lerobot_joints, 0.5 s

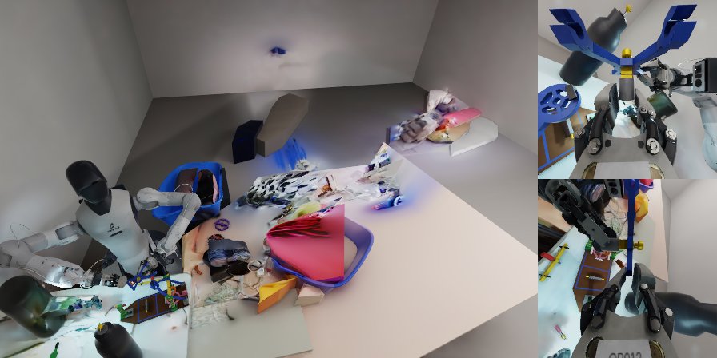R joints -138 50 133 -105 -19 -16 -7, 482 -6 361, 38 84 -38, 81 -10 57, 10. L joints 14 -30 18 -118 -27 -18 33, 456 61 328, 64 -75 18, -57 -30 77, 25. Camera 1532 217 1658, -66 42 -62, 53 85 0
{"right_j1.pos": -137.7, "right_j2.pos": 50.2, "right_j3.pos": 133.4, "right_j4.pos": -105.3, "right_j5.pos": -18.9, "right_j6.pos": -15.8, "right_j7.pos": -6.9, "right_grip.pos": 8, "left_j1.pos": 13.6, "left_j2.pos": -30.3, "left_j3.pos": 18.2, "left_j4.pos": -117.5, "left_j5.pos": -26.7, "left_j6.pos": -18.1, "left_j7.pos": 32.7, "left_grip.pos": 20}

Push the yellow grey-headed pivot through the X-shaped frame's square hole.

{"right_j1.pos": -137.7, "right_j2.pos": 50.2, "right_j3.pos": 133.4, "right_j4.pos": -105.3, "right_j5.pos": -18.9, "right_j6.pos": -15.8, "right_j7.pos": -6.9, "right_grip.pos": 0, "left_j1.pos": 13.0, "left_j2.pos": -30.8, "left_j3.pos": 17.7, "left_j4.pos": -116.7, "left_j5.pos": -27.7, "left_j6.pos": -18.1, "left_j7.pos": 32.1, "left_grip.pos": 0}
